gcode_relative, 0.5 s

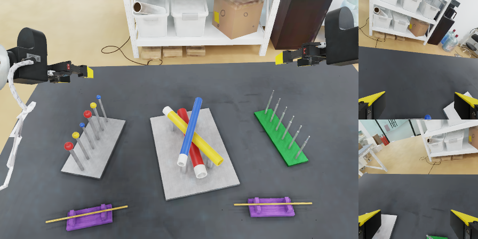R 708 -269 206, 58 51 -64, 37 -86 -36, 85. L 704 282 175, 58 -49 -65, -29 -87 39, 85. Camera 183 23 592, 66 -1 -75, -2 -100 -1

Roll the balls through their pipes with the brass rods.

T1 G91 G1 X-16.3 Y0.5 Z0.9 A-0.9 B0.3 C3.8 S24.3
T2 G91 G1 X-17.3 Y0.6 Z-0.1 A1.1 B0.3 C-3.9 S23.9
